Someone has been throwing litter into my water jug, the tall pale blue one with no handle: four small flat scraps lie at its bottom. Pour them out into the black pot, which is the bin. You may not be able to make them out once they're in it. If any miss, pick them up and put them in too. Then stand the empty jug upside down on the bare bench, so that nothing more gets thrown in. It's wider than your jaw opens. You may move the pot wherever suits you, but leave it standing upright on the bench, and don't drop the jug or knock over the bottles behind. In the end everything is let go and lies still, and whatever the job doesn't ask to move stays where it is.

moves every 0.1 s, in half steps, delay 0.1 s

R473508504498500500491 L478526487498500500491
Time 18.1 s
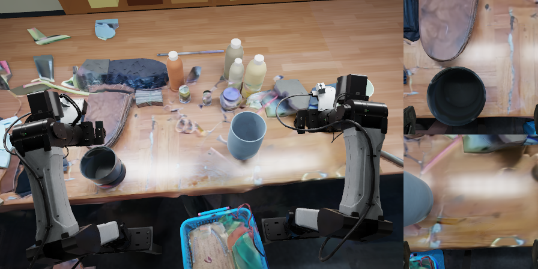C563 R584668353495589546600502506098 L410666343495587549600501507098

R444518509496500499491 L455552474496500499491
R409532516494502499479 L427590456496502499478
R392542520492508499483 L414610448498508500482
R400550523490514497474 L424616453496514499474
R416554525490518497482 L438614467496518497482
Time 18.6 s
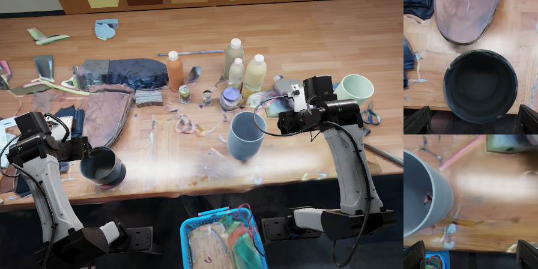C563 R566673356492590542599502515068 L395683335493590543599501515068

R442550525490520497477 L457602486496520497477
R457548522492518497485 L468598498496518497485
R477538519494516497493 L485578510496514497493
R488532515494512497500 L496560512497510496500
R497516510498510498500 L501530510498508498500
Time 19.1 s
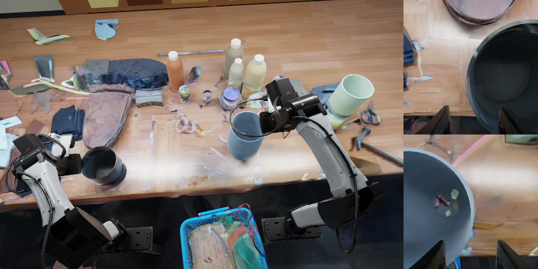C563 R554683360497593536600500509041 L385703333496592540600501509041

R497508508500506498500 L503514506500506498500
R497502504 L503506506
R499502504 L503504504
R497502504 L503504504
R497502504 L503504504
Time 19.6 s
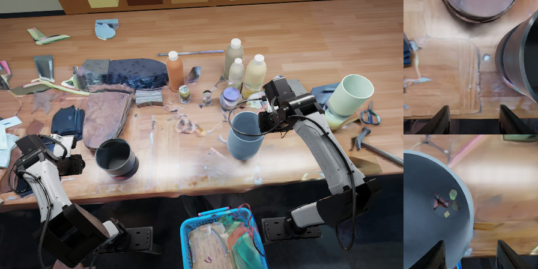C563 R554685360498593535600499507041 L385706333497592539600500508041

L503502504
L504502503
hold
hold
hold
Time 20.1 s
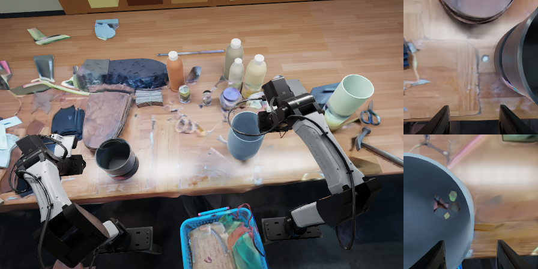C563 R554685361499593536600499506041 L385706333497592539600500507041

hold
R499508504 L522502515
R501516508 L545502528
R501528510 L557504538
R502536512 L553504539498490500500
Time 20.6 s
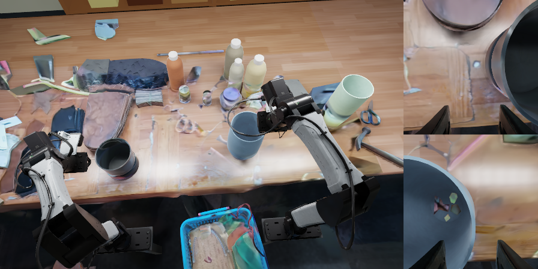C563 R554687362499593537600499506041 L390707337500592540600499502041

R504542515 L528524534500486502500
R506542515 L508548527498486502500
R506540513 L497568520494486499500
R508536513 L496570518492488499500
R511524510 L497546510494490501500
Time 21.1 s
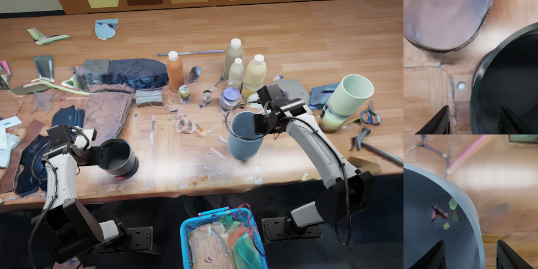C563 R553695365499593537600499506041 L396715346500591542600499503041

R509510505498498500460 L496522499496492501460
R510502501498498500460 L494504497498492502460
R508498503500498502483 L492500499497494504483
R506498503500500502494 L493502495496494503494
R506498501500500502494 L493502495496494503494
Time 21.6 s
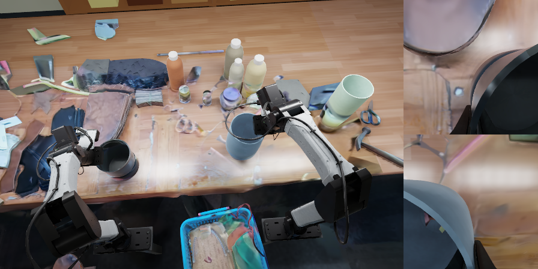C563 R553698366500593536600498506006 L396719347500591541600498504006

R504498501500500502494 L493502495496494503494
R504482503 L494486497497496504494
R501466504 L496470501
R491438505 L501444508
R478412513508498503494 L507418523
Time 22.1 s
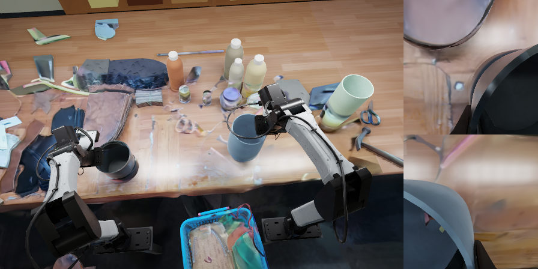C563 R555697364501595532600498506006 L397719345499593536600499506006

R478422517511498506494 L504422533512498504494
R482448514511500506494 L497438534514496502494
R485474506506500503494 L497460522512496500494
R488480502 L498466518510496499494
R485476504508500503494 L500466518510498499494
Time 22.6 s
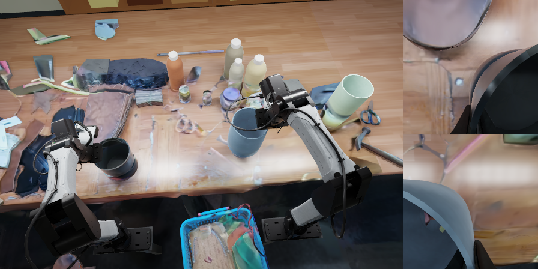C563 R554690366500595532600498506006 L397713346498594535600500506006

R485474504508500503494 L499466520510498499494
R489476505508500503494 L500472518510498499494
R496484503506502503494 L503482510508500499494
R500492500 L503490504
R500494498 L503490504
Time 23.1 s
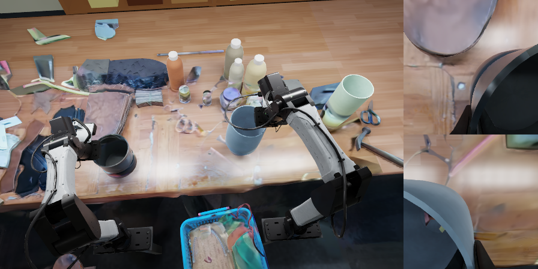C563 R552688367499594535600499506006 L397710348497593537600500507006

R500496498 L503490504
R500496498 L501492504
R502496498 L500492502
R500496498 L500492502
R500496498 L500494502
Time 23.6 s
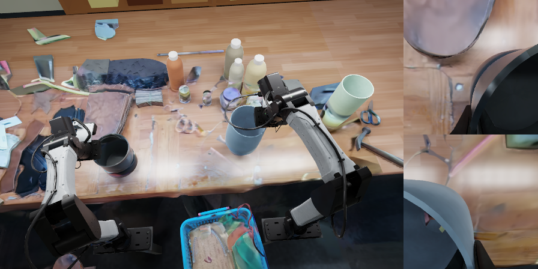C563 R552688367499594535600499506006 L397710348498592539600499507006

R502496498
hold
hold
hold
hold
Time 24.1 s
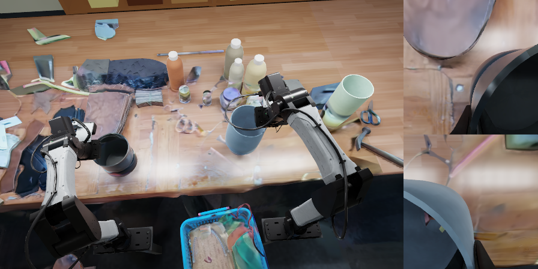C563 R552687366499593536600499506006 L397709348498592539600500507006

hold
R490502499500496498494 L519500523498504500494
R480502499500494498494 L538500546498506500494
R468504498500490498494 L552504562496508499494
R462504499498488500494 L553516560492504499494
R460504501498490500494 L545522555490502501494
R457504504500490500494 L545518553492502503494
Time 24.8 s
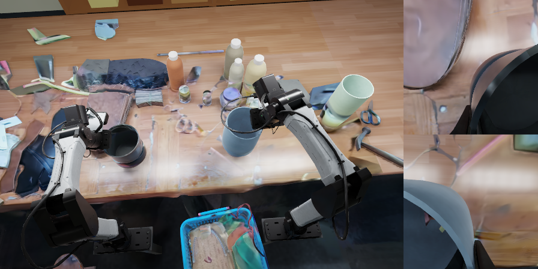C563 R548686365497593536599499511006 L408707359502591541600499497006

R455510504498490498494 L547518555494502503494
R457514506496490497494 L547518553494502503494
R457514508496490497494 L549520553492502503494
R457514506498492498494 L550520551492502503494
R457512506498492498494 L550522547492502503494
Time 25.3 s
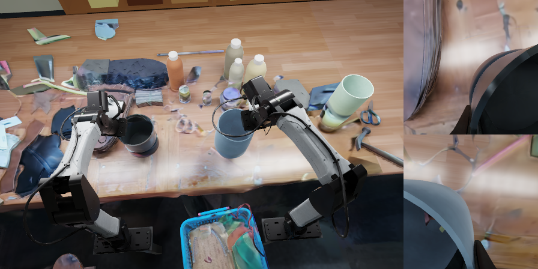C563 R540686364494593536598498519006 L421706371505591541599499490006

R457512506498492498494 L553524541492502503494
R457512508498490498494 L555524542489502505494
R457514508498490498494 L555524540489502505494
R455514508498490498494 L557526540491502505494
R453512508499490496494 L557526538491502505494
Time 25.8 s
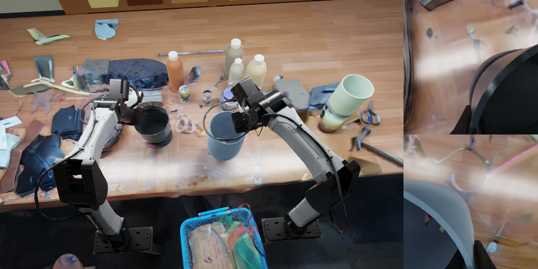C563 R532687363492593536596498527006 L436706382508591540598499483006

R453512506499490496494 L558528536491504505494
R455514506499490496494 L558528534491504507494
R457516504497490496494 L560528534491504507494
R457516504497490496494 L560528532491504507494
R457518504497490496494 L562530531491504507494
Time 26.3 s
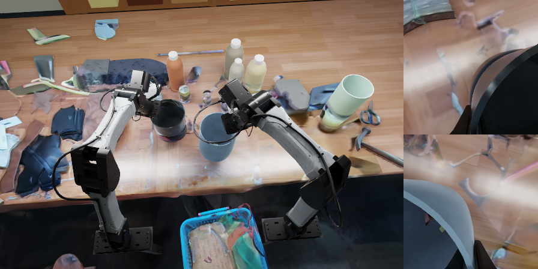C563 R523686363490593536594497534006 L451706390511592539597499475006

R457522502497490496494 L563532529493504507494
R459522503497490496494 L561532528493504507494
R459526503497488496494 L563536525493504507494
R459528505497488496494 L561538524493502507494
R459530505499488496494 L556540520493502507494
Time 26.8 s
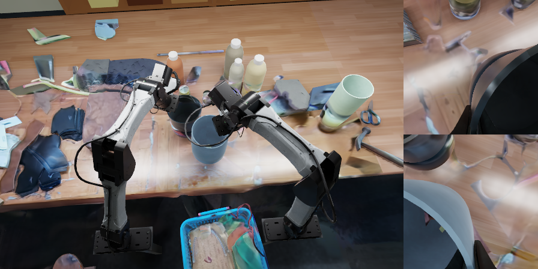C563 R516688362488593535592497540006 L468707397514592537595498468006

R467526506499490496494 L535540513493500507494
R475530505499490496494 L521548511493500509494
R481532506499490496494 L509552509493498509494
R483536504497490496494 L507556509493498509494
R488546498493490491494 L505556505493500509494
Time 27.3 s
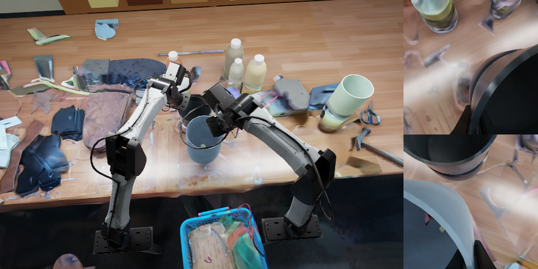C563 R511689363485592537590497543006 L478710399516592536593498464006

R490550497493492491494 L505550505495500507494
R490548497493492491494 L503544506497498508494
R493550495491494491494 L497544506495498507494
R495550495491494491494 L492552501493498509494
R494554497493496493494 L490556503493496509494
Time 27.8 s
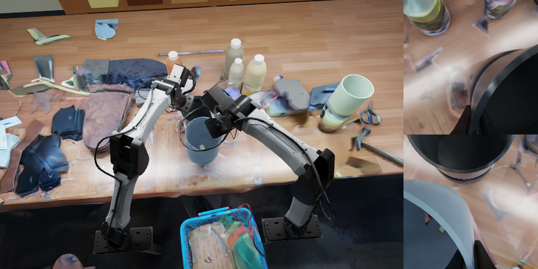C563 R510691363484592537589497546006 L480713400516592535593498463006

R496554497491496493494 L488554500495496507494
R499546496491496491494 L486552496493496509494
R499538496493496493494 L483554490488496511494
R497536496493496493494 L483544490490496511494
R499536496493496493494 L483544490490496511494
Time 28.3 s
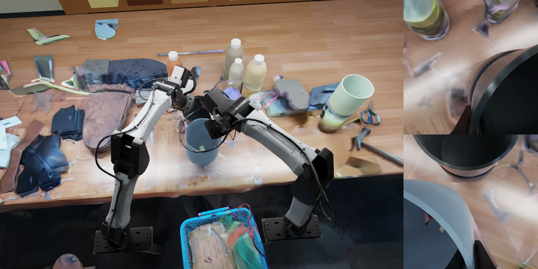C563 R510693363485592536589497546006 L481714402517591537593498463006

R499534496493496493494 L483544490490496511494
R499534496493496493494 L483544490490496511494
R497530496493496493494 L485540490491498509494
R496522497495498495494 L489532492491498507494
R498512498 L495522495494500503494
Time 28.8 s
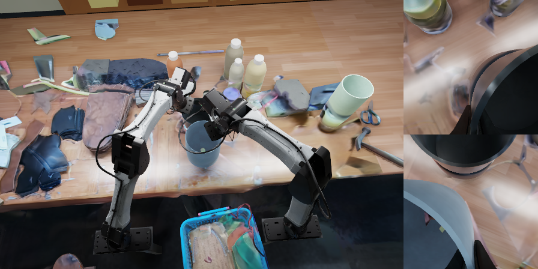C563 R510697363487593534588495547006 L480718401513593535593500464006

R500504498 L498508500
R500504498 L498506500
R500504498 L498506500
R500504498 L498506500
R500504498 L498506500
R500504498 L498506500
R500504498 L500506500
R500504498 L500506498
R500504498 L500506498
R500504498 L500506498
L500504498
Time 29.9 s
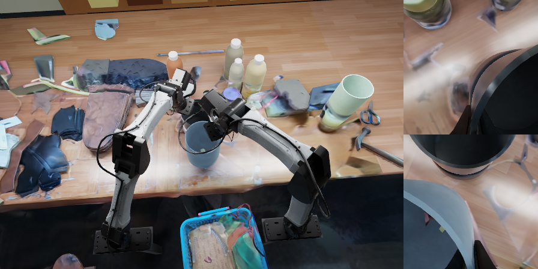C563 R509697363487593534588495547006 L479719400513593534593500464006

R500504498 L500504498
R500504498500498500535 L498504498500500502535
R500504498500498500535 L498504498500500502535
R500500500500500500522 L498500500500500502523
R499490506 L499496504
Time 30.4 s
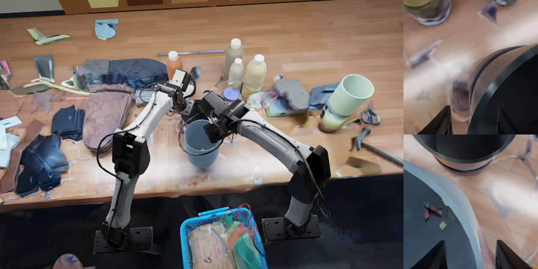C563 R509699361487594532588495548040 L479720400513594533593500464039

R501490508 L499494504
R499490508 L499492504
R499490506 L499490504
R501466504 L498468502
R502442500 L498444498
R512426500 L496422497
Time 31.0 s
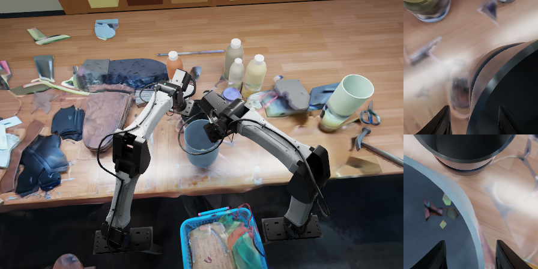C563 R510697361488594532588495548040 L479719399512594531593500464040

R520424503 L492414497506500497500
R535436507503494506500 L483418494509506493500
R549444513504486513500 L475422489512514489500
R569454515505474521500 L459418478517526482500
R575452510510464528500 L447400473526536475500
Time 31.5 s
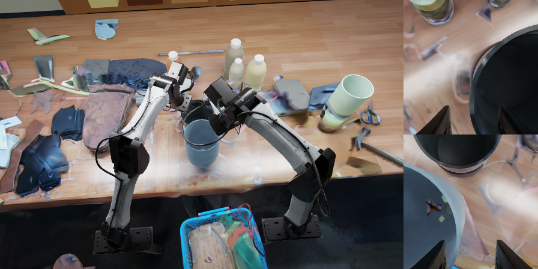C563 R515686363484593532587498550040 L477709397515594532592499461040

R574466504519446537491 L441400460539550469506
R567484499525432540491 L444414450547564466506
R562506492531422539491 L449444433551574468506
R552514489541416540495 L456462423556580473500
R541524483551412539493 L469480413564582476505
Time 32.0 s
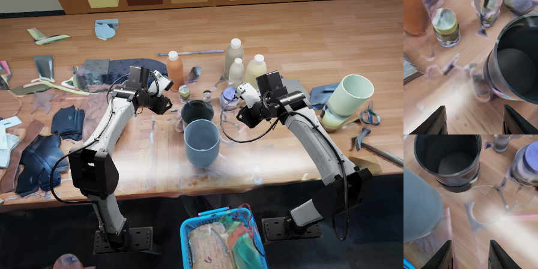C563 R532683370454580538570506572029 L461697393542577548577497437048

R531530478561412539495 L480486409571582479500
R514536470572414536493 L495492400577582482505
R501542464580418535495 L504498398583580485500
R484542453589422532493 L520504394588578490505
R473544446591426530494 L529508393592574492500
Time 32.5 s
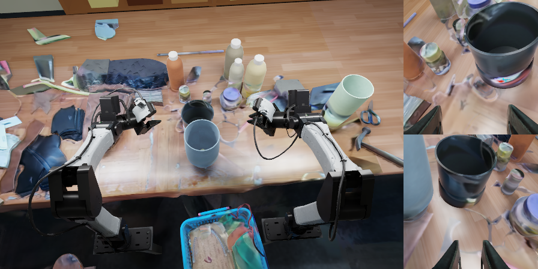C563 R540694372422550538531478593018 L454700380571547553545528415055

R462550438591430526493 L538510394596572495505
R458556436590436524495 L542514397596568495500
R457556432588440522500 L548522399597564497500
R451556427586444518500 L550540402591560500500
R449554427577450512500 L551550408576552502500
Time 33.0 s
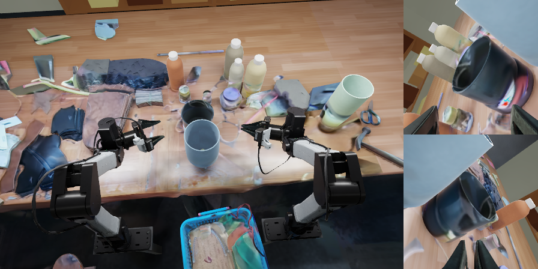C563 R533703367405514527504419558009 L459703366590512541514582445060

R453554429565456509500 L549546418568548503500
R464546441552464505500 L546538431556540504500
R471540448542472504500 L538534441546534504500
R478530457534478503500 L531526452534526505500
R483526463524482501500 L524520459528520504500
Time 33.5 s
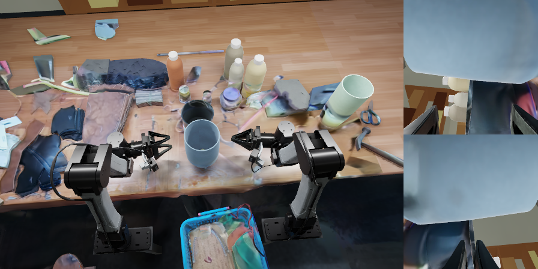C563 R525709359400500506501400509009 L467711356598500520502599488060

R490520472510488499500 L514510470520514503500
R494512481502494498500 L509508477510510501500
R498508486 L507504481504506501500
R500504488 L504504482
R500502488 L504502482
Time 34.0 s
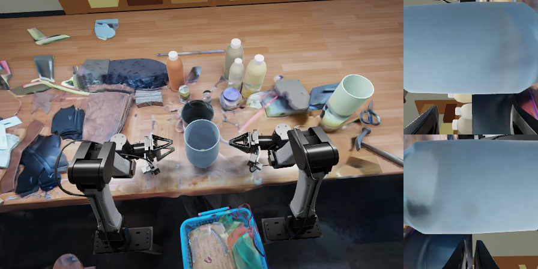C563 R523712356400500501500400501009 L469712354599500515500600499060

R500502488 L504504482
R500500488 L504502484
R499498492 L501500490
R499496494 L501498496
R500494498
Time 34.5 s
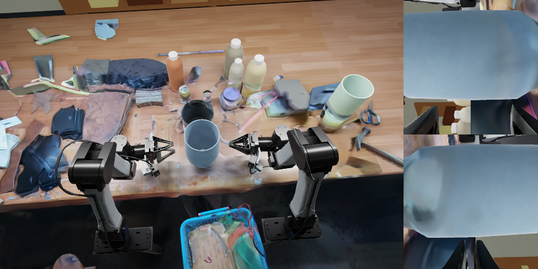C563 R523713355400500500500400503009 L470713352599500513500600498060

R500494498
hold
hold
hold
hold
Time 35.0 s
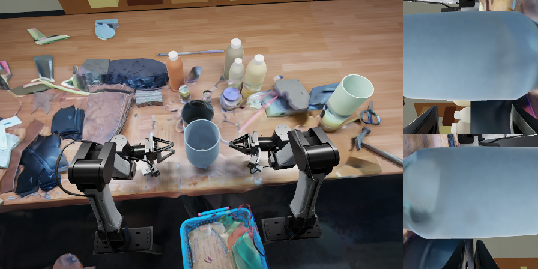C563 R523712355400500500500400502009 L470713352599500513500600498060

R480510511500494500500 L524510513500506500500
R459522521500490500500 L549520527500510500500
R460522525500492500500 L546522530500510500500
R465522520498496500500 L537516527
R466514516 L531508522
R466512514 L532506518
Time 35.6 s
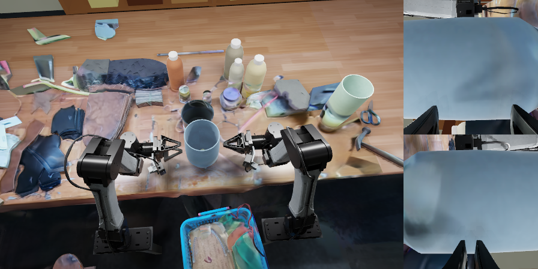C563 R517714355400500493500400500009 L478715353600500504500600499060

R470514512 L528508518
R476514511496506499500 L524508515498494500500
R477514509496506499500 L522506513498494500500
R479514505496504499500 L521506511496494499500
R478514499 L523506509496496499500
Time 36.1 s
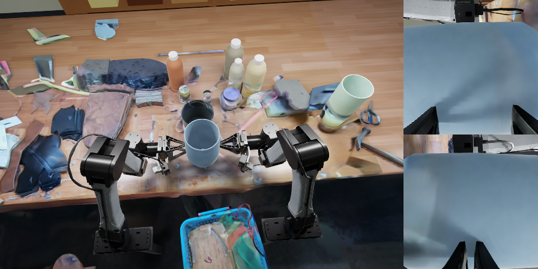C563 R513713355400500494500400499009 L481715353600500504500600500060

R478516495 L524508505
R477516493 L524508503
R477514491494498499500 L524506501
R477514489494498499500 L524504499
R478504485494498499500 L525494495
